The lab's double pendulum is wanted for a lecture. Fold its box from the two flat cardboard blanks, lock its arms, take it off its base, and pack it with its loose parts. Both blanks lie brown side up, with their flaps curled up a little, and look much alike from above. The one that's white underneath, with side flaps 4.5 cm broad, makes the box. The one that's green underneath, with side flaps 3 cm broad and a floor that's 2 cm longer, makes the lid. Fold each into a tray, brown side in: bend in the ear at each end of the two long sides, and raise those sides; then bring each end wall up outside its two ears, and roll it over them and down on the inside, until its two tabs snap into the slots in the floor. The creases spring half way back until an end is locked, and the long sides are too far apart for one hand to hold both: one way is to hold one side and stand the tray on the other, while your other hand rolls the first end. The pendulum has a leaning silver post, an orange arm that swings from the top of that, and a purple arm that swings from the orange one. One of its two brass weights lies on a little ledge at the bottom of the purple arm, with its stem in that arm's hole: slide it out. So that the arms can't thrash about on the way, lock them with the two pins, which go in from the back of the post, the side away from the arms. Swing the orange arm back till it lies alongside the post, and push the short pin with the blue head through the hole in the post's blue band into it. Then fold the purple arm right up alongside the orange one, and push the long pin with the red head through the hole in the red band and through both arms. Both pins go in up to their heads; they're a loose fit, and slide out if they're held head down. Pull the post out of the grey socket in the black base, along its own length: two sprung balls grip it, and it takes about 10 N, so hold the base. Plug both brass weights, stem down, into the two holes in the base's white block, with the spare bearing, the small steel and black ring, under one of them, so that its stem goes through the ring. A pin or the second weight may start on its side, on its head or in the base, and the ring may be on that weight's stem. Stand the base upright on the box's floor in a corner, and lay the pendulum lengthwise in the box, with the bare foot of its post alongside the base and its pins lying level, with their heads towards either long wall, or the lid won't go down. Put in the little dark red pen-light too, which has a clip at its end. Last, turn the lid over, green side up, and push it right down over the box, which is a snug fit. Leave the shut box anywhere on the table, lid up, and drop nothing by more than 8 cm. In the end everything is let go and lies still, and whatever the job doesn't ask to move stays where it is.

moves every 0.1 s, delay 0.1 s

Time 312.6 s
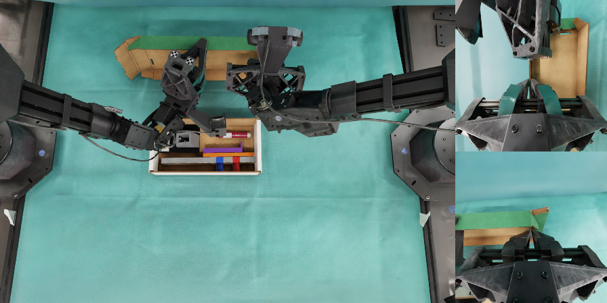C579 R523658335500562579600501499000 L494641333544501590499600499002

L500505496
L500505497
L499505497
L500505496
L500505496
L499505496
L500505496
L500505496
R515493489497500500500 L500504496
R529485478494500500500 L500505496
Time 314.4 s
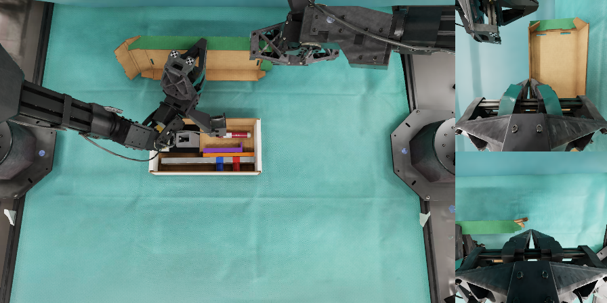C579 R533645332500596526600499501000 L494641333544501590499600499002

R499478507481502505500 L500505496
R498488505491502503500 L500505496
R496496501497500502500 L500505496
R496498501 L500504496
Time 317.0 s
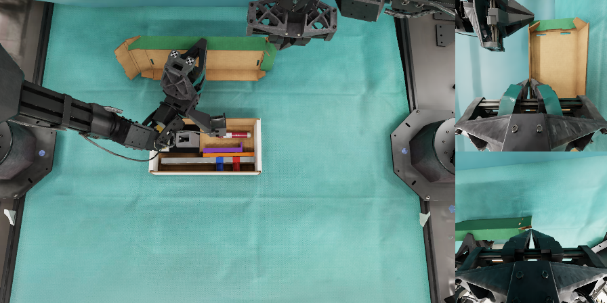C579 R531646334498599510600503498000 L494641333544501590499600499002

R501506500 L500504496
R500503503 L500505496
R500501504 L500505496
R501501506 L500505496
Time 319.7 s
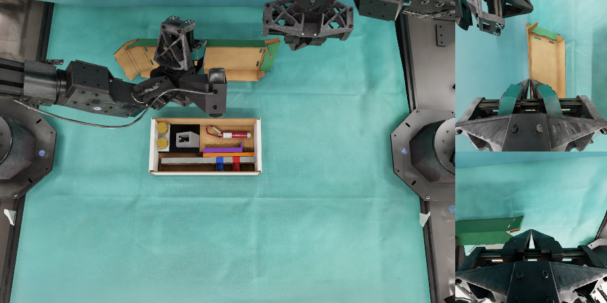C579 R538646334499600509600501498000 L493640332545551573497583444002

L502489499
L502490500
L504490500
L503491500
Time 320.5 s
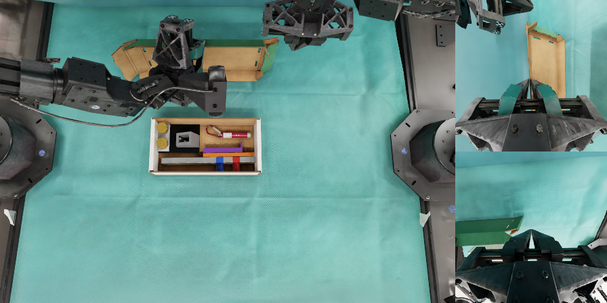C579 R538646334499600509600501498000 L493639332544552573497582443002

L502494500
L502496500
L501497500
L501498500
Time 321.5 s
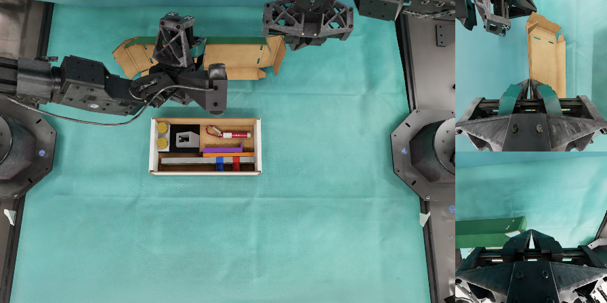C579 R538646334499600509600501498000 L494637332545551573498583444002

R500505517 L500516501
R499506521 L498521501
R499504518 L496520500499500503499
R499504515 L495518500499499503499
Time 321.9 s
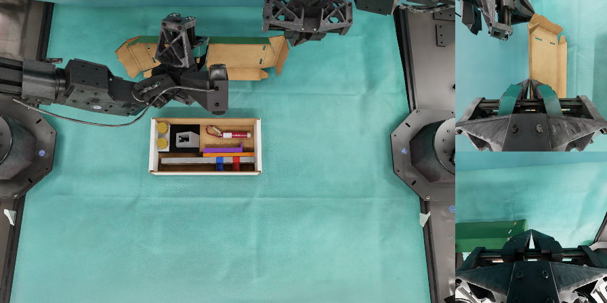C579 R538647339500600509600500499000 L495638332547548574500584445002

R498504514 L495516499498499503499
R498504515 L494515499498499503499
R499503513 L494515499498499504499
R499502510 L494515499507499503499
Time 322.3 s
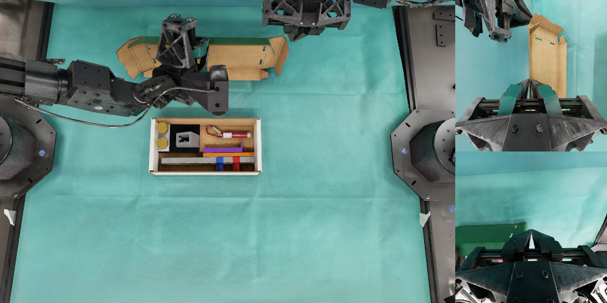C579 R538648341500600509600500499000 L495639332546549574500583445002

R499502507 L495514498516500503499
R499501506 L496510498522500503499
R499502506 L497510498522500503499
R499502506 L496509499523500503499
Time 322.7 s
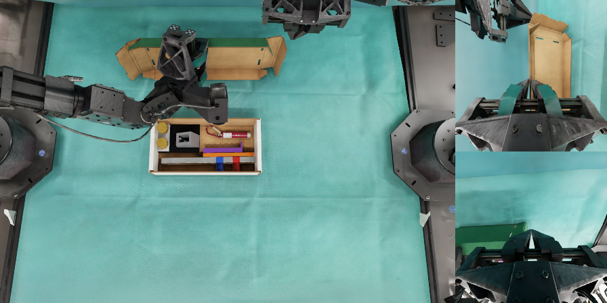C579 R538648342500600509600501499000 L495640332545532583500593464002

R498501504 L496509498523500502499
R499500503 L496509499523500502499
L497508499523500502499
L496507499515500502499
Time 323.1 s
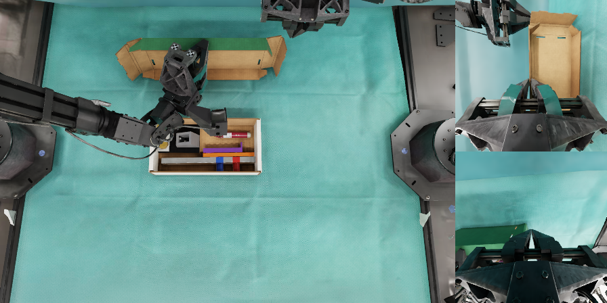C579 R538648343499600509600501498000 L495641332545507589500600492002

L496506499507500502499
L496507499
L496506500
L497506499
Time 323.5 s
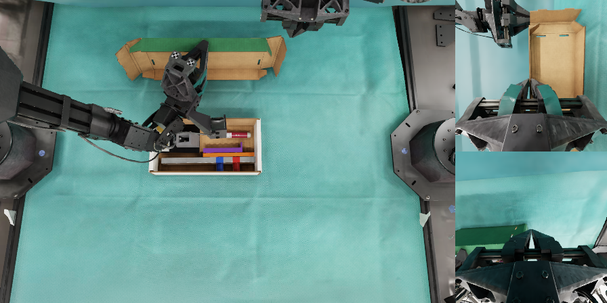C579 R538648343499600509600501498000 L495641332545502589500600498002

L496506500
L497505499
L497505500
L497505500
L497505499
L497506500
L497505499
L497504500
L497505500
L497506500
L497505500
R491500500501500500500 L497505500
R483501501502500499500 L497505499
R480500496 L497505500
R480499490502498500500 L497505499
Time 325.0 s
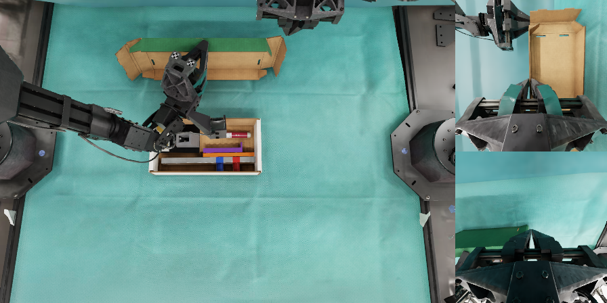C579 R534649344500599510600500498000 L495641332545501589500600499002

R485498485 L498505499
R490498483 L497505499
R492498482 L497505499
R493499482 L497505500
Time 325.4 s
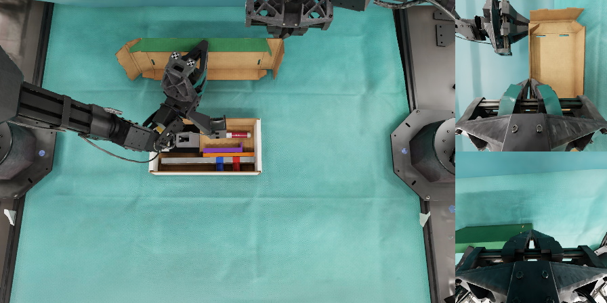C579 R530648340500599511600500499000 L495641332546501589500600499002

R494497485 L497505500
R495498487 L497505501
R504501489503496501500 L497505501
R511503490506494501500 L497505501
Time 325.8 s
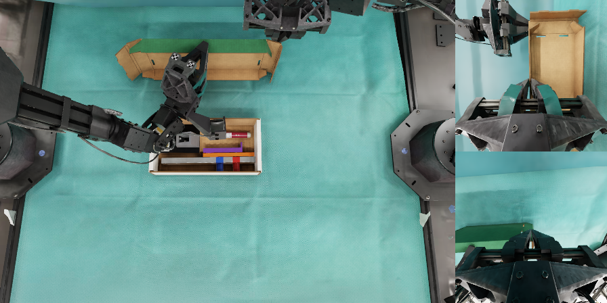C579 R530649340500599513600500499000 L495641331546501589499600499002

R511506490513489502500 L497506501
R508507492520485503500 L497505501
R505508493523483504500 L497506501
R504508493524481505500 L497505501
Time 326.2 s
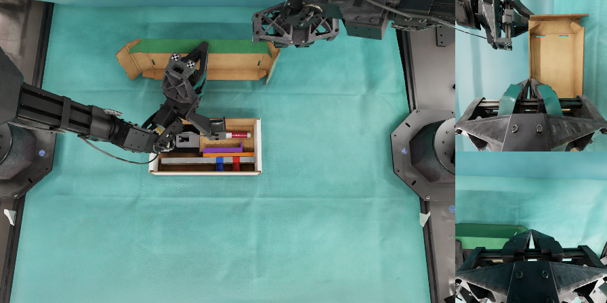C579 R533651339493594532599503513000 L495641331546501589499600499002

R503511492524481505500 L497505502
R501511494524480507500 L497506502
R499511496523480509500 L497505501
R498512496522479509500 L497505502
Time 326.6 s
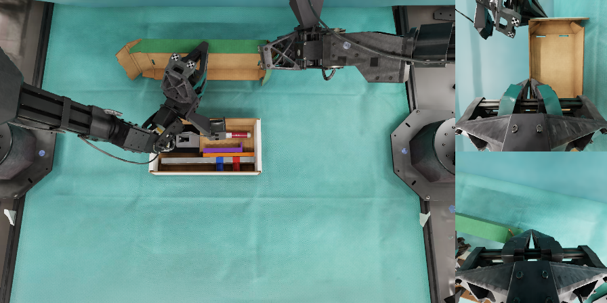C579 R533654338477581554594505534000 L495641331546501589499600499002

R497512495522479509500 L497506502
R498510495520481506500 L497505502
R499511494515483503500 L497505502
R495509491510487500500 L496505502
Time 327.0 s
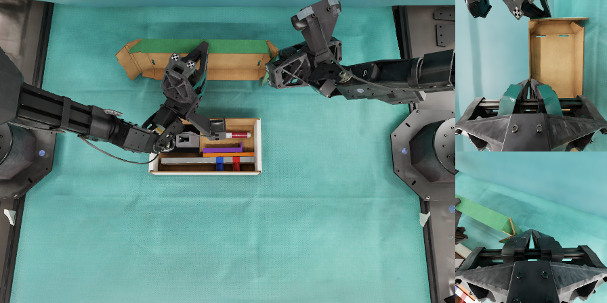C579 R531656338457564564586507551000 L495641331546501589499600499002

R493506489505491499500 L497505502
R491506487503491499500 L497505502
R492505488501489499500 L497505501
R495505490501492499500 L497505502
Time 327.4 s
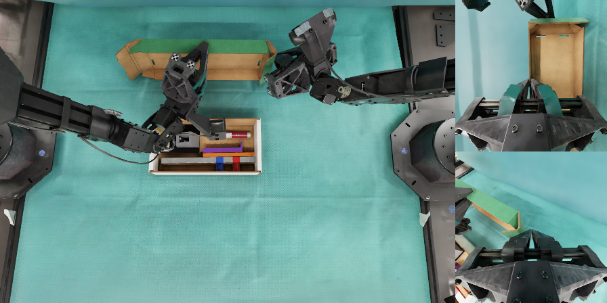C579 R527657335449561561579505561000 L495641331546501589499600499002

R499504493500495499500 L496506502
R503505496 L497505502
R503504497 L497505502
R504504497 L497505502
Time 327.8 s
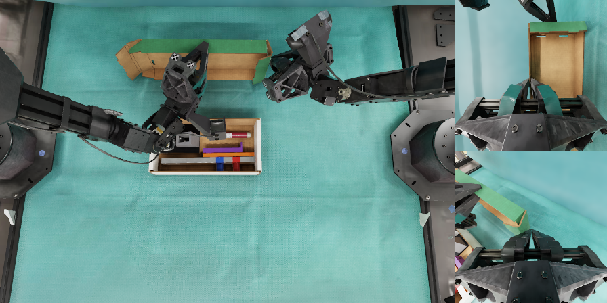C579 R526657334447561559577505564000 L495641331546501589499600499002

R504504497 L497506502
R503503497 L497506501
R501501498 L497505501
L497505502
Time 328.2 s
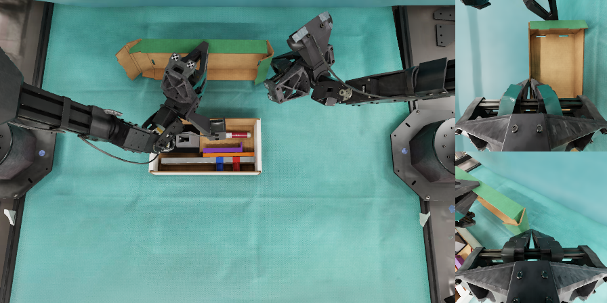C579 R527658334447561559577504564000 L495641331546501589499600499002

L497505502
L496506502
L497505502
L497506502
L497506501
L497505502
R499498499502500500526 L497506501
R498497499505500501526 L497505501
R498497494504496501518 L496505502
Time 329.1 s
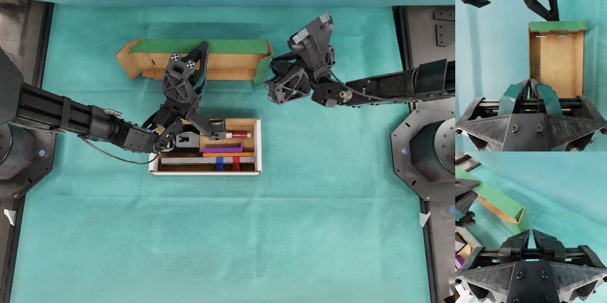C579 R527657334448560561577503563022 L495641331546501589499600499002

R497499487502491501500 L497505501
R491500488501490500500 L496505502
R485498491501490500500 L497505501
R487498496500494501500 L497505502
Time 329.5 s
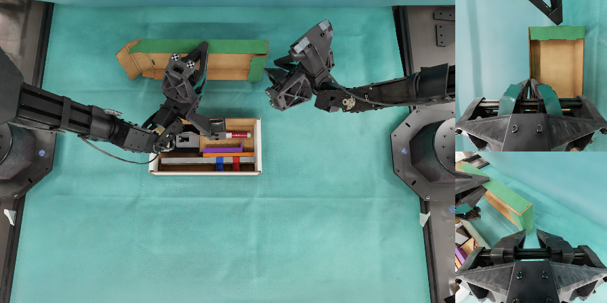C579 R525658330442559556570502571024 L495641331546501589499600499002

R487498501500502501500 L497505502
R487498505500510500500 L497505501
R491499506500509500500 L497505501
R494499506500513501500 L497506501
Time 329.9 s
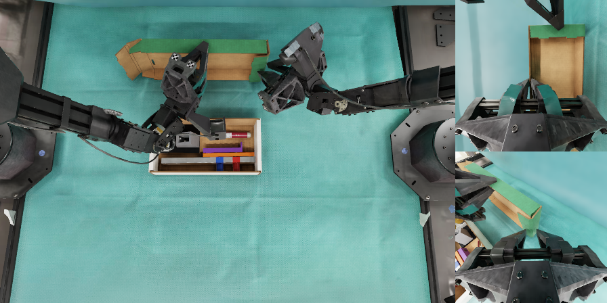C579 R522657329444559558573502568024 L495641331546501589499600499002

R496499508500517501500 L497505501
R495498508500521500500 L497505501
R496498509499522500500 L497505501
R498498510499523500500 L498505500
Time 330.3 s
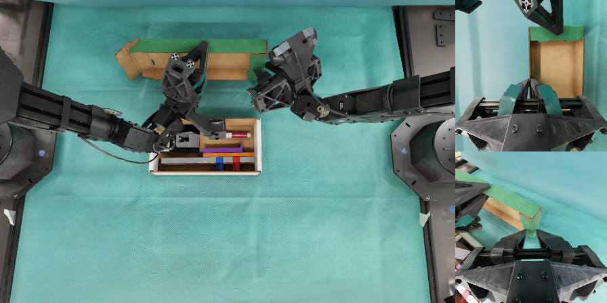C579 R521657330455559567584502554025 L495641332546501589499600499002

R498498511500523500500 L498505500
R499498512500523500500 L497505501
R500498512500523500500 L497505501
R501498511500522500500 L498505500
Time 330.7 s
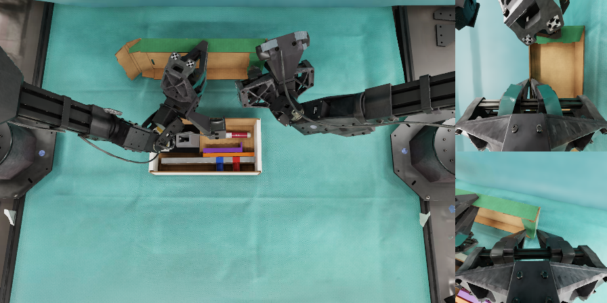C579 R521657332475559576595501531025 L494641332546501589500600499002

R503499511500522500500 L498505500
R501497509500515500500 L498505500
R501498508500508500500 L497506501
R499497507500503501500 L497506501
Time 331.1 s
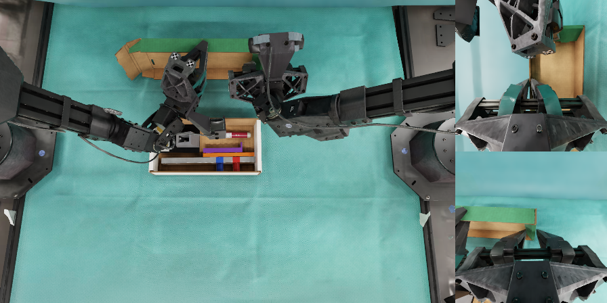C579 R522657334492560580600501510025 L494641332545501589500600499002

R499498507 L498506500
R499497507 L498505500
R499498507 L497505500
R501498507 L498505500
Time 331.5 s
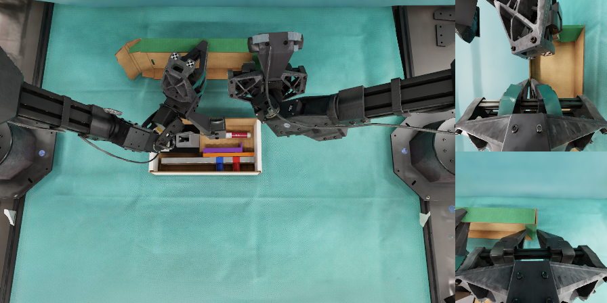C579 R522657334492560580600501509025 L494641332545501589500600499002

R500498506 L498505500
R500498504 L497505501
R500499502 L498506500
L498505500
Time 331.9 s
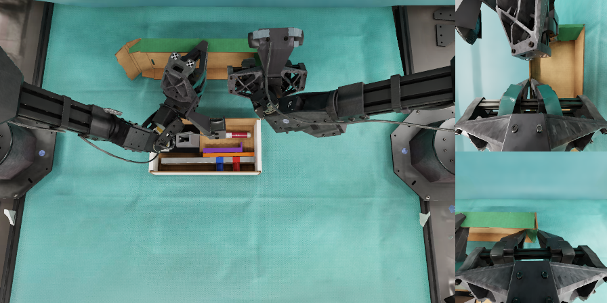C579 R522657335493560580600501508025 L494641332546501589500600499002

L497506500
L498505501
L497505500
L497505500
R501503499500503500475 L497505501
R502505498500506500475 L497506500
R500505497500504500486 L498506500
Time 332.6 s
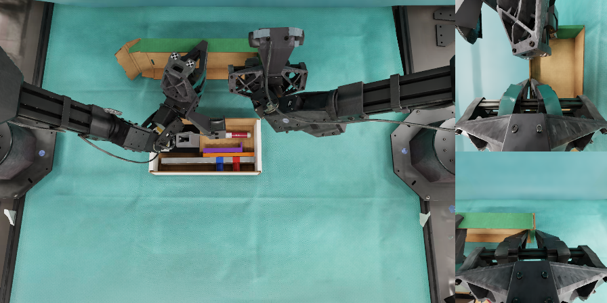C579 R523657336496559581600500505008 L494641332545501589500600499002

R498505496499502501493 L498505499
R498505497499500500493 L499505499
R498504496499500501493 L498506500
R498504496 L499506499
R498504496 L498505500
R498504496 L498505499
R498505496 L499506499
R498504496 L498505500
R498505496 L498505500
R498504496 L498505500
R498504496499500500519 L498505500
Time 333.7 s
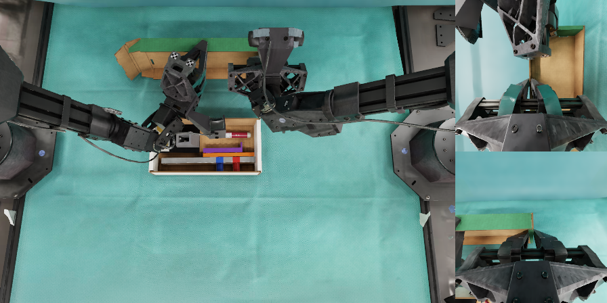C579 R523657336497559581600500503008 L494641332545501589500600499002

R498505496499500500519 L498505500
R499504497499500500514 L498505500
R499501497 L498505500
R498500498 L498505500
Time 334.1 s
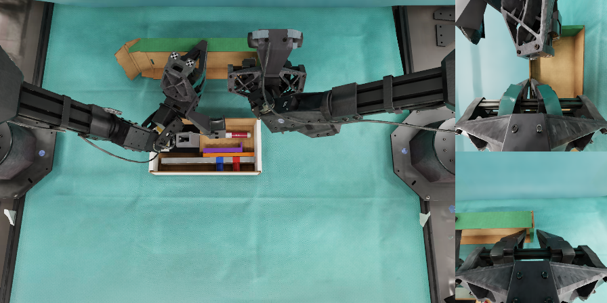C579 R523658336497560580600500503025 L494641332545501589500600499002

R498500497 L498506500
R499500498 L498505500
R499500498 L498505500
R499500498 L498505500
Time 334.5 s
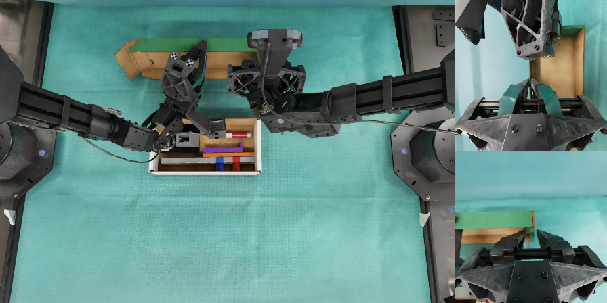C579 R523658335497560580600501503025 L494641332545501589500600499002

R501490488 L498505500
R502481476 L499505499
R502473468 L498505500
R500476477 L498505500
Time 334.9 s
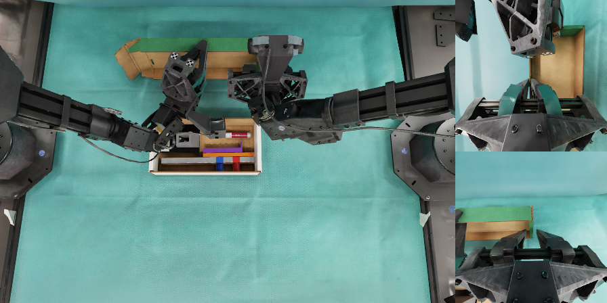C579 R523655329498560580600500503025 L494641332545501589500600499002

R512475488 L498505499
R523472496 L498505500
R532468498 L498505500
R523479498 L499504500
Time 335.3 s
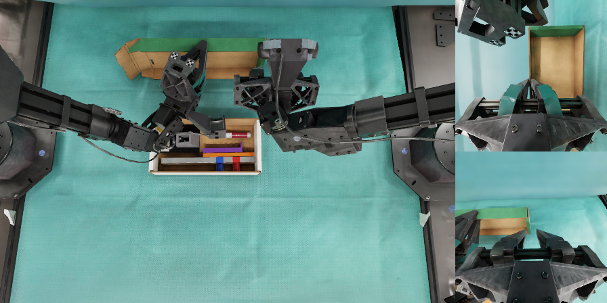C579 R528646326497560580600501503025 L494641332545501589500600499002

R523480500500496498500 L498499500498499501499
R527477502499492497500 L498493501
R523481502499493498500 L499493500
R513490504498489496500 L499493508491500501499
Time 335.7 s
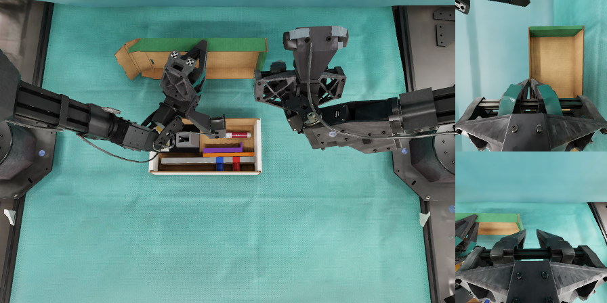C579 R535638325492560579600500509025 L494641332545503589499600497002

R507498507497485493500 L499492515484500501499
R502501508497481492500 L499491519479500500499
R500501510497481493500 L499492521478500500499
R498504510497480493500 L501494520478500500499
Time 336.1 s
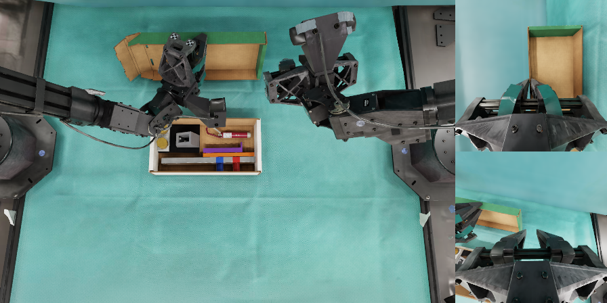C579 R535638326481565574595492531025 L493641337545525586498596474002

R496504510497480493500 L503495519478500499499
R495506509497480493500 L504499518479500499499
R495506508496481493500 L505502515479501499499
R495507508496481493500 L505504514478501499499
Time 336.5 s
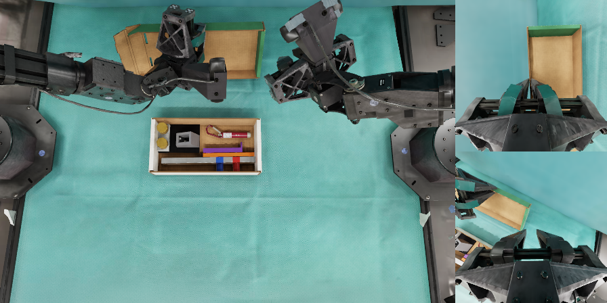C579 R531640328469570565582485555025 L493643344543547577499586448002

R495507508495481493500 L506504514478501499499
R495507507495481493500 L506505512478501499499
R494507507495482494500 L507506511478501498499
R492505507495482495500 L507508510478501497499
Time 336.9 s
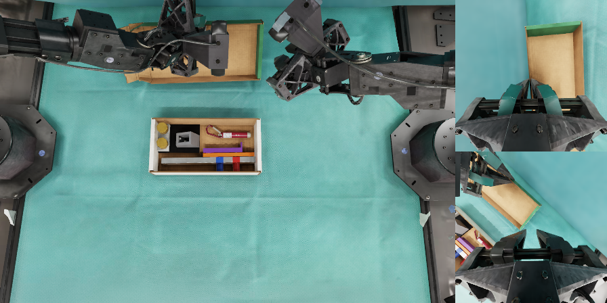C579 R529643329463577552564480574025 L493648348542567561497568427003

R490504508495482495500 L507511510478500497499
R489503508495482496500 L507512511478499497499
R489504508494482496500 L507514510477499497499
R489505508494482495500 L507517507477499497499
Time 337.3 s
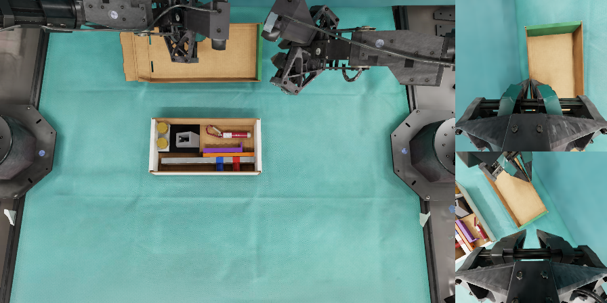C579 R526645331458582538540479589025 L493654352543581541496547412003

R489505508494483495500 L507518505477498497499
R489504508494484496500 L507519502477499497499
R491505507494486496500 L507516502480500497499
R492502507495491498500 L507509503486500497499
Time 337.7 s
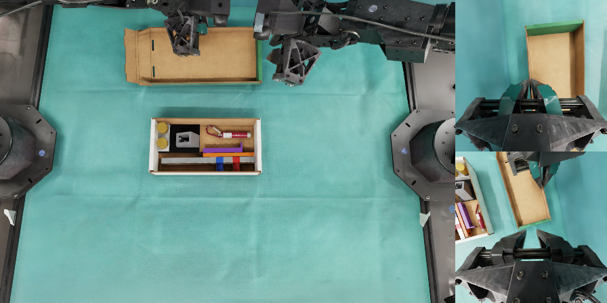C579 R523647332458588524516481597025 L493663352542589518498521402003

R493502505496492498500 L507506503489500498499
R495502506497493499500 L507504504491501498499
R495501506498494499500 L507502504493501498499
R495501506498495499500 L506502504494501498499
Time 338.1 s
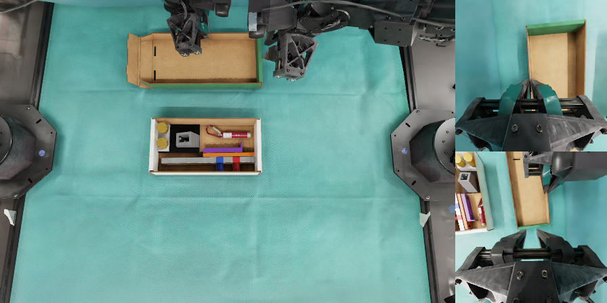C579 R521648332460590516504484599025 L494668352542591505500506400003

R495500506498495499500 L505501505494501498499
R497500505498497500500 L506499504496502498499
R498499504 L505500504
R498498504 L505503504
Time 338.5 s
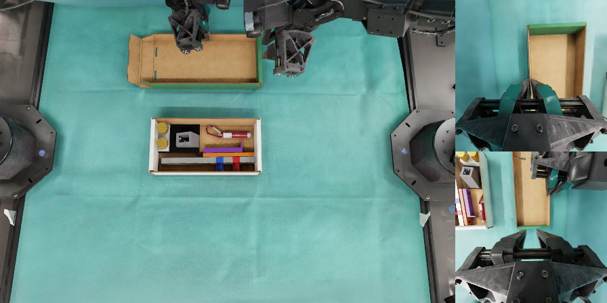C579 R521649332461591512498486599025 L494669352543590499500499400002

R498498505 L504503503502502498499
R498499504 L503501503
R498498505 L502502503
R498499504 L501502502
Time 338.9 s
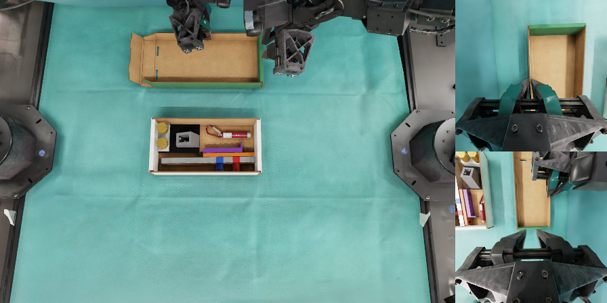C579 R520649333461591512499486599025 L495669353544590500500500400002

R499499503 L501502501
L501502502
L501501502
L501502502
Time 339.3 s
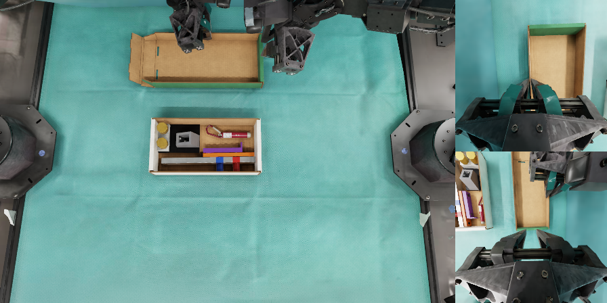C579 R520649334460591512499486599025 L495669353544590500500500400002

L501502502
R489509501500500500475 L501502502501501500523
R477519501500501500475 L501502501502502500523
R469525500501501500487 L501500501502502500516
R475519497 L502495502
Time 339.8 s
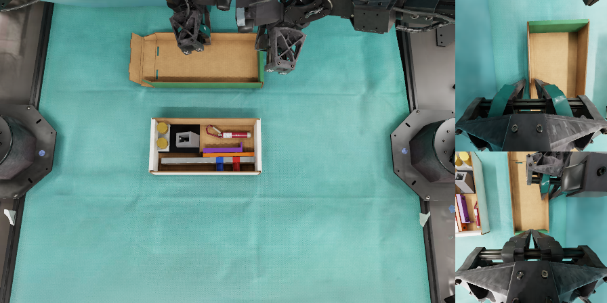C579 R516653335460591513501486599000 L495671353543590500500500400023

R474519495 L502496501
R472522497 L501496501
R468526497500500500500 L502496501
R477518496 L502496501
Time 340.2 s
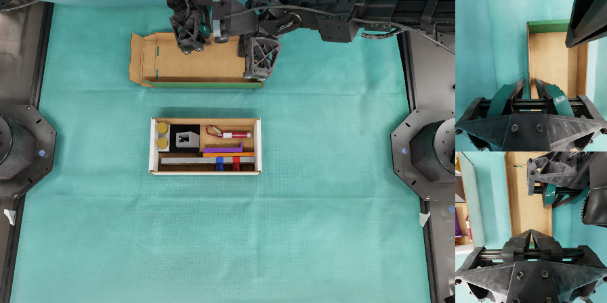C579 R505662336461591514502486599000 L495671353543590500499500400024

R487520495 L501497501
R493525496 L501497501
R496521497 L495483501
R499515494 L487470501
